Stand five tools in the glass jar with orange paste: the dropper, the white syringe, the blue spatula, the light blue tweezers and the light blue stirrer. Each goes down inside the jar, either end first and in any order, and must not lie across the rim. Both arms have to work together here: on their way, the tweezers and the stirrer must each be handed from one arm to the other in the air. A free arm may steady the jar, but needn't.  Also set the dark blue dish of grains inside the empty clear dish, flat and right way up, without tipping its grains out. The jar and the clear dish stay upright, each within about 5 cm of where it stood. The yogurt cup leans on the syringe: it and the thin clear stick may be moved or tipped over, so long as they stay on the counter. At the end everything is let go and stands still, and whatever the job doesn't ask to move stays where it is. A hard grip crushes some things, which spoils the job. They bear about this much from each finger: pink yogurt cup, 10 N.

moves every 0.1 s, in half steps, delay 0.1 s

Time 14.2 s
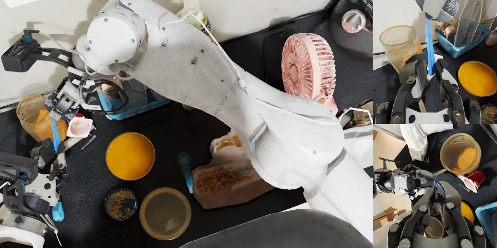C571 R436680314437571469515550585003e539640289 L436693306518517597598502481011e393651179

hold
hold
hold
hold
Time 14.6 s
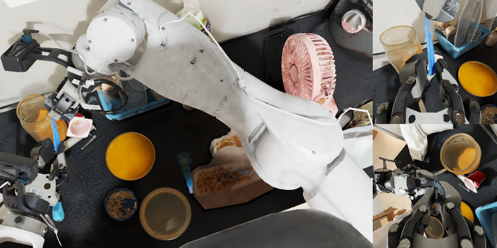C571 R436679314437571469515550585003e539639289 L436693306518517597598502481011e393651179

hold
Re507472506
Re509444506
R504506507e502430500
R506506508505500495499e490428489
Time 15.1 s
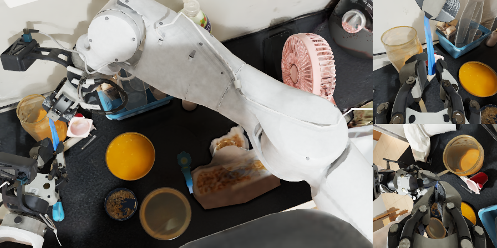C571 R435679313436569467514553584003e539633289 L436693307518516597598502482011e393651179

R506506508505500495499e480434479
R506508508507500496499
R506508508507500496498
R505504505
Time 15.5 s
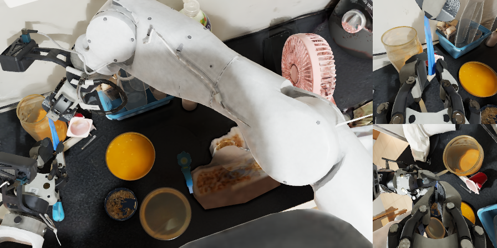C571 R435679313437570468515552584003e536623287 L436693307518517597598502482011e393651179

hold
R498496500
R498496500
hold
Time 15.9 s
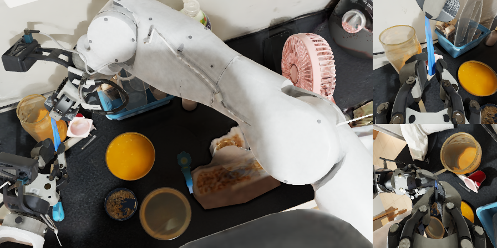C571 R436680314437571468515551585003e537623287 L436693306518517597598502481011e393651179

hold
hold
hold
L500500500502500500540
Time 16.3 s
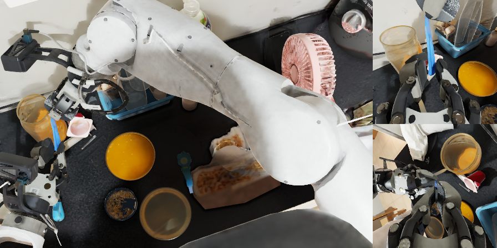C571 R436679314437571469515551585003e537623287 L436693306518517597598502481011e393651179

L500500500502500500540
L500504500500500500540
L498504500498500500540
L498502500500500500530
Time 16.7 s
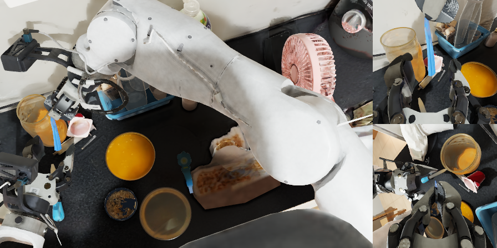C571 R436679314437571469515551585003e537623287 L436692307518516597598502481061e393651179

L500500500500500500515
hold
hold
hold
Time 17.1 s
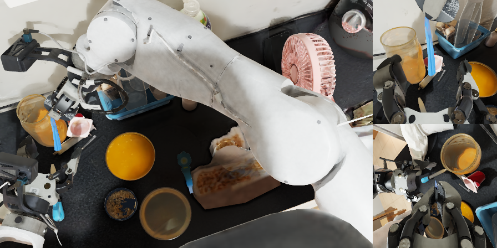C571 R436679314437571469515551585003e537622287 L436692307518516597598502481083e393650178

hold
R502482511502500500499 L496498476
R503466519503502503499 L493494455
R504444526517500508499 L494496455488506507500
R504432526526494511499 L498498465478514513500
R501434515532488506499 L499492477477516517500
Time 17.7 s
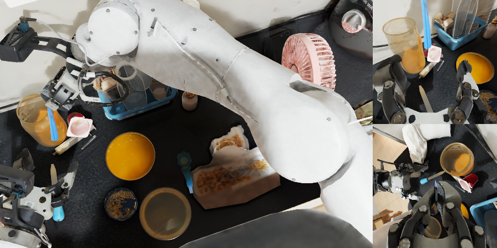C571 R436672317435571473512545589003e538618287 L435693299521523595597504478083e392644174

R492444506533488502499 L500492484475516519500
R484458498534490496499 L507492487475518517500
R478468497534492494499 L507492489475516517500
R472482497533498492499 L510498492475516519500
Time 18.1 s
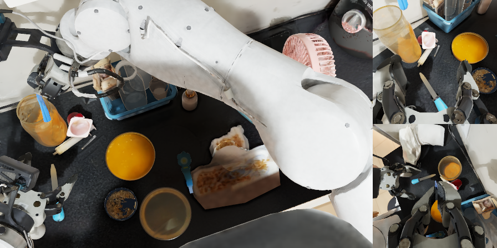C571 R434661318436575486505523597003e538608283 L436694294528545585593510465083e391638172

R469492501533502490499 L516498496475518519500
R467504500534506488499 L523502499475518517500
R465512502534508488499 L522506503475516517500
R465522502531510489499e465512473 L530514505475516517500
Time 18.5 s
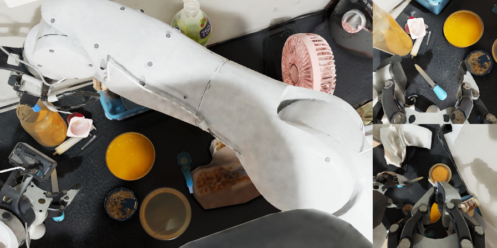C571 R427661318442581506508498600003e532605276 L439697292530566569586512451083e391640177

R465526502529512491499e464522477 L535518509475516517500
R477516492513506497499 L545530509475516517500
R492506492 L553540511475516517500
R501500504 L537526507485510509500
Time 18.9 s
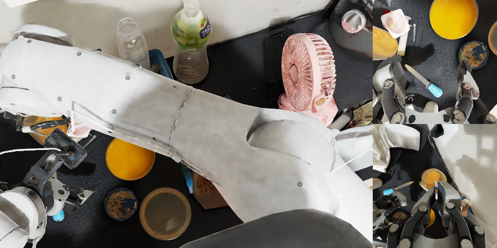C571 R422665318447582522513482598003e526607272 L447703292527582551579512439083e392647190

R501498504 L533528498486510507500
L535544484479512511500
Re505512514 L538538487483510510500e520530544
Re505514514 L531524481483510510500e518522537
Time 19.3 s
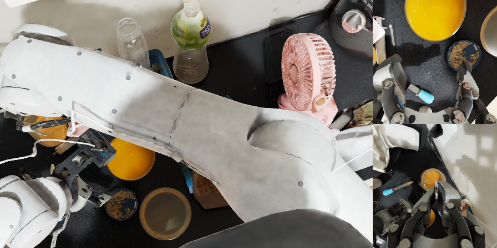C571 R422664319447582523513481597003e526607272 L454711290524589538573509432083e395653201

R498502493 L531518473481512510500
L531514475484512508500
L518508486491506504500
L515504491493504504500
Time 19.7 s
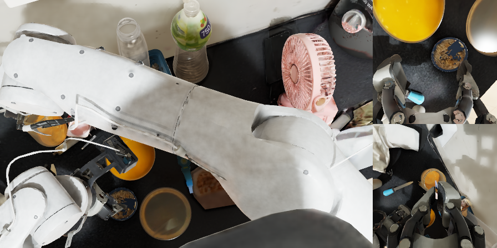C571 R422664318447582522513482597003e527608273 L460715285521595525567505426083e398656208

L515504489490506506500e502478527
Re503514511 L519504490493506504500e501472529
Re503516511 L509502496495504505500
R497502495 L512500495495504503500
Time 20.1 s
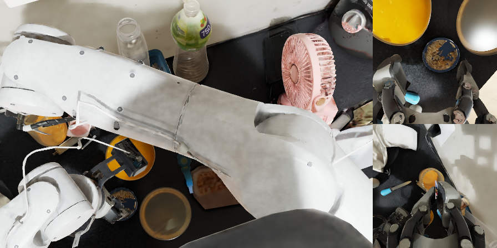C571 R422664319447582523513481597003e528608274 L463716282518597519565502424083e398653213

L512500495495504503500
L510502494495504503500e501474521
L509502496495502503500e501468523
L504500501
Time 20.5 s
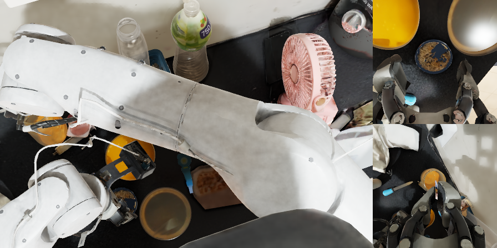C571 R422664318447582522513482597003e528609275 L465717281517598514562500422083e399651216

hold
Re501510506
Re501510506
hold
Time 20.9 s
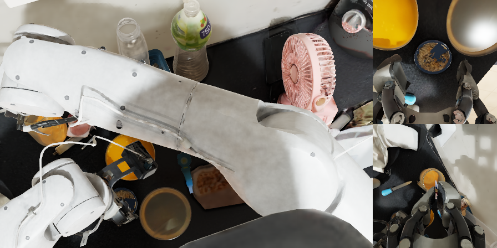C571 R422664319447582523513482597003e528610275 L465717280516598513562500422083e399650218

hold
hold
hold
hold
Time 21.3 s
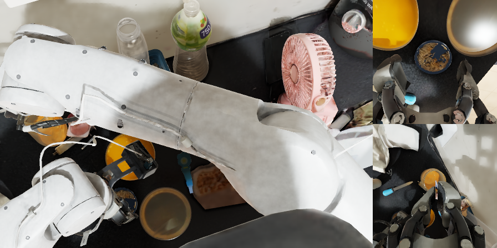C571 R422665318447582522513482597003e528610276 L466717281516598513562500422083e399650218

hold
hold
R497528503 L499508494
R492558506 L500518490498502500500
